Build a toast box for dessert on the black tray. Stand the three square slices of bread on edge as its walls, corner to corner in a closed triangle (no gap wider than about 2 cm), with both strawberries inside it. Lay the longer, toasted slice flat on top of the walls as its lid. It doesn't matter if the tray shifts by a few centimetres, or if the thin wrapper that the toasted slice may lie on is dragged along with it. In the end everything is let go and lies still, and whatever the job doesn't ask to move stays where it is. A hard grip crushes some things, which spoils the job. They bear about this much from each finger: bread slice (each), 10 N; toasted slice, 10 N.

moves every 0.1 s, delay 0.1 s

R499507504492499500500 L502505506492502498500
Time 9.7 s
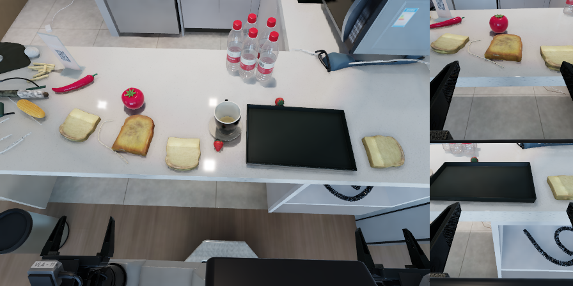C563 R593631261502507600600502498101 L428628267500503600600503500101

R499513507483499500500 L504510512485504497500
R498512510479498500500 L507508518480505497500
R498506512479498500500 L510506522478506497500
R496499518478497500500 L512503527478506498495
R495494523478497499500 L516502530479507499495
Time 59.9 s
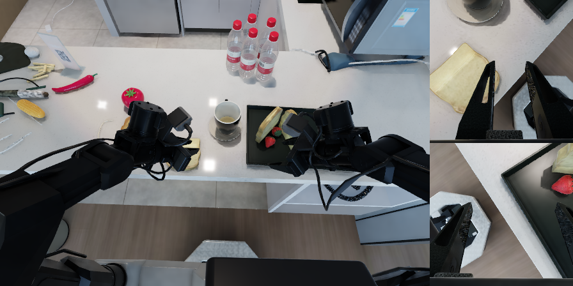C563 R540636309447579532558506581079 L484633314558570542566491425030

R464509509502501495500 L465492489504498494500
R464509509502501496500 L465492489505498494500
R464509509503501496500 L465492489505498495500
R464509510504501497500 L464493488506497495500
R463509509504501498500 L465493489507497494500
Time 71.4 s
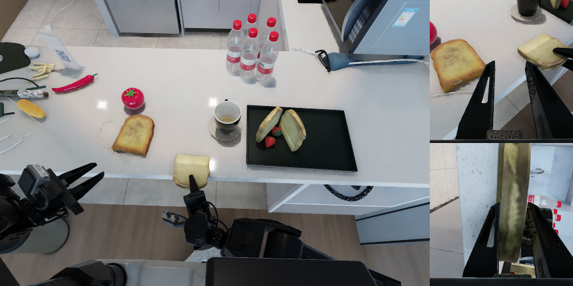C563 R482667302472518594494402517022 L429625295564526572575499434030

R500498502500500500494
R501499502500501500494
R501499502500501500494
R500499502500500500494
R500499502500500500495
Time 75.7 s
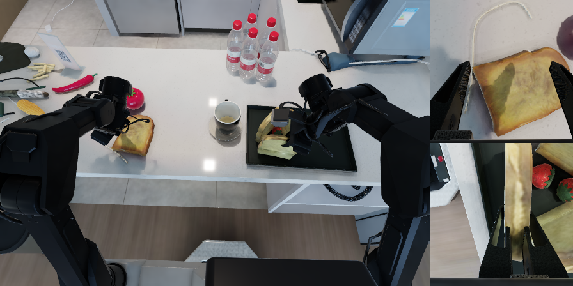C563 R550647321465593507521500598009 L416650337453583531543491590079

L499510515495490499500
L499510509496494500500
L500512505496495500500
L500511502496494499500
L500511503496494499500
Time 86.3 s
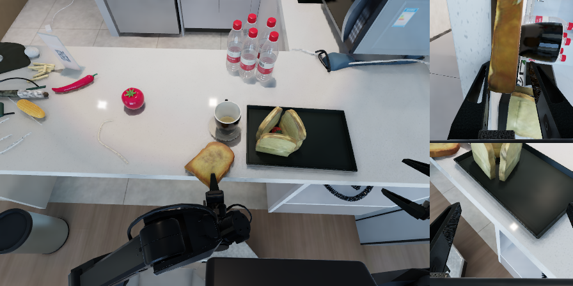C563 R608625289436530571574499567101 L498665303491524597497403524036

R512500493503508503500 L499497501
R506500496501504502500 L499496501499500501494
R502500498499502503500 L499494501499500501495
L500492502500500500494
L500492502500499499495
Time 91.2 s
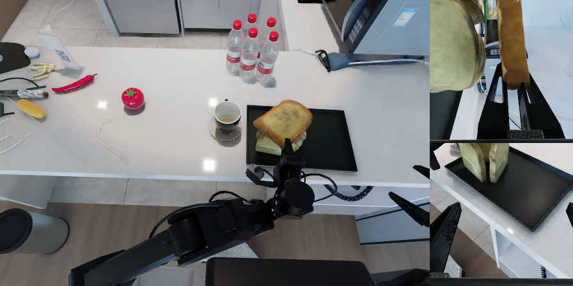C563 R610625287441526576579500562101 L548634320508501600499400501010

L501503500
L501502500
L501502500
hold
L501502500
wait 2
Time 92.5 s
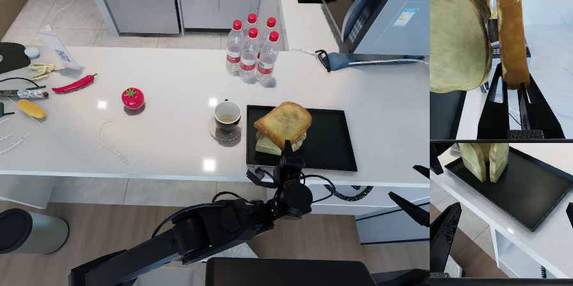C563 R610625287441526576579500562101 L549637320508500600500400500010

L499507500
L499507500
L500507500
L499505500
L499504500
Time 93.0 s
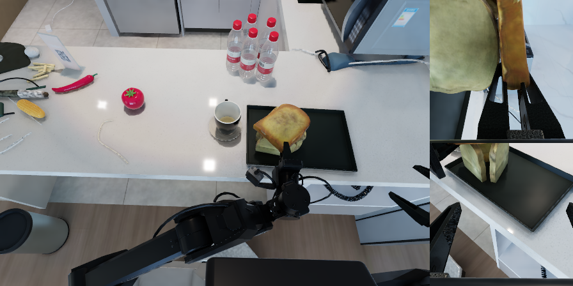C563 R610625287441526576579500562101 L549639321508500600500400500010

L499502500
hold
L500501500500500500512
L500501500500500500512
L500501500500500500507
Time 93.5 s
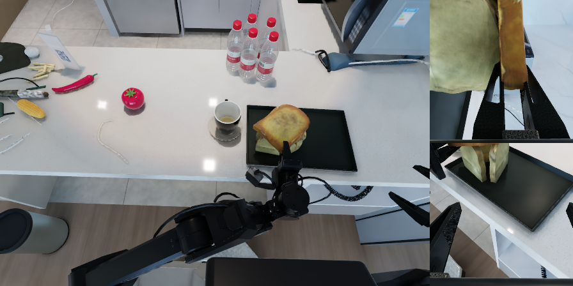C563 R610625287441526576579500562101 L549640320508500600500400500018

hold
hold
hold
L500500500500500500515
L500500500500500500515
L500500500500500500508
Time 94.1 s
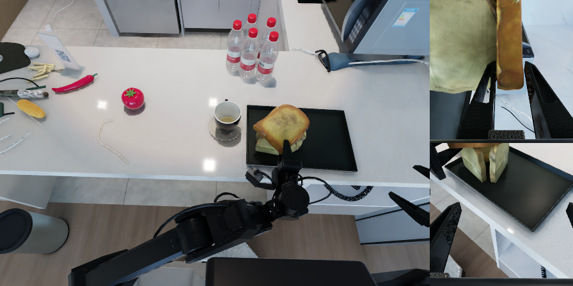C563 R610625287441526576579500562101 L549640320508500600500400500032

hold
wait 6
L499500490
L498500481
L499499474
L502496470
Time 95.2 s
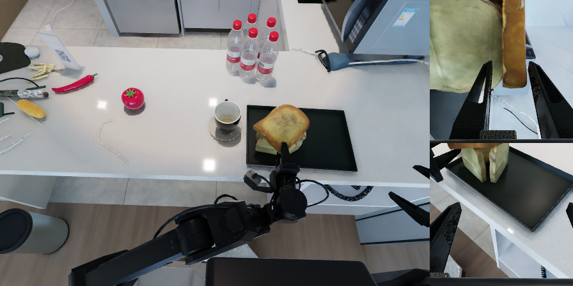C563 R610625287441526576579500562101 L547642316507501600501400500036

L501490471500501499540
L500485473500501500540
L500479474501501499540
L500478474501501498531
L500480473500500498519
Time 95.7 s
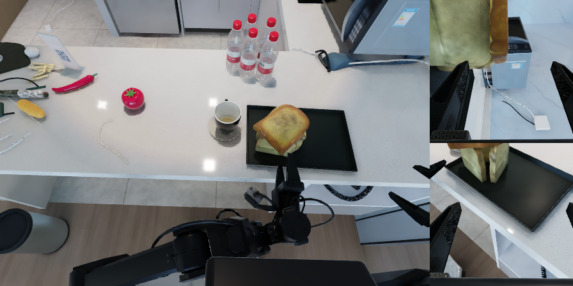C563 R610625287441526576579500562101 L547638305508500600502400500088

L500480473500500499507
L501485482
L501492492
L500497498
L499498499
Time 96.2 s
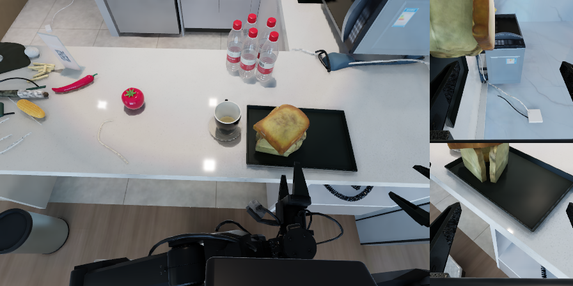C563 R610625287441526576579500562101 L547632297509500600501400500101

L499498499
L499498499
L500498499
hold
hold
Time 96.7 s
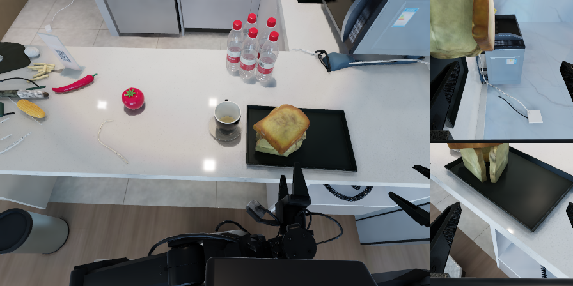C563 R610625287441526576579500562101 L547632297508500600501400500101

hold
hold
hold
hold
hold
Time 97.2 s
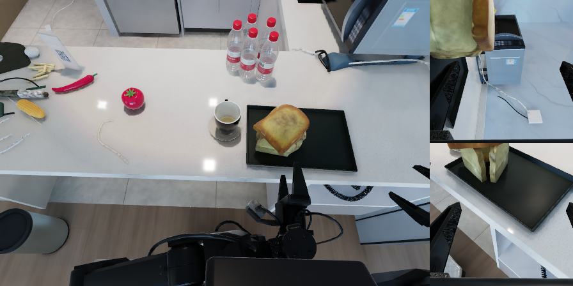C563 R610625287441526576579500562101 L547632297508500600501400500101

hold
hold
hold
hold
hold
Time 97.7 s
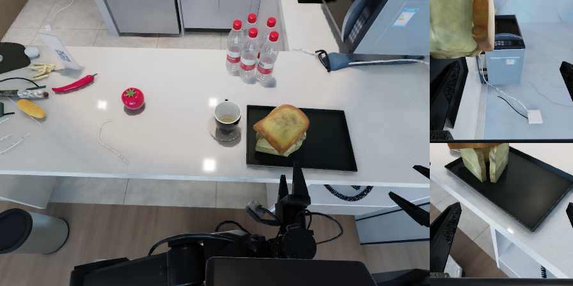C563 R610625287441526576579500562101 L547632297508500600501400500101

done
